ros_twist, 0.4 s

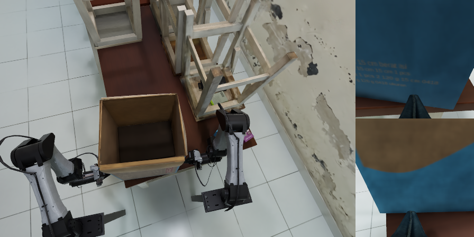R 203 -174 50, 5 95 -32, 100 -7 -3, 0. L 219 185 50, 11 -95 -30, -99 -12 1, 0. Camera 46 -36 1065, 37 -14 -92, -18 -98 7

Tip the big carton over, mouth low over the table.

right_twist: {linear: {x: -0.001, y: 0.000, z: 0.002}, angular: {x: 0.01, y: 0.00, z: 0.01}}
right_gripper: {position: 0.000}
left_twist: {linear: {x: 0.000, y: 0.000, z: 0.000}, angular: {x: 0.00, y: 0.00, z: 0.00}}
left_gripper: {position: 0.000}
